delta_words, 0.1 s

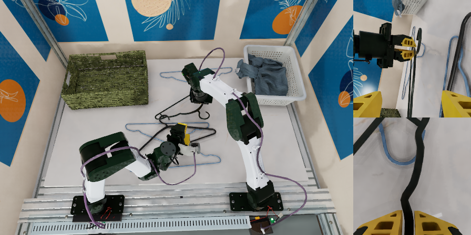R 115 909 615, 19 94 27, 97 -13 -22, 9. L 29 865 435, 51 19 84, 19 93 -32, 54. Camera 971, -1 87 50, 100 1 0

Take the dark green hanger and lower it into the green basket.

R left 14 up 36 near 21 tipnear 1 ccw 4 tipleft 1 close 9 L right 9 up 1 near 2 tipaway 2 cw 1 tipleft 2 close 1
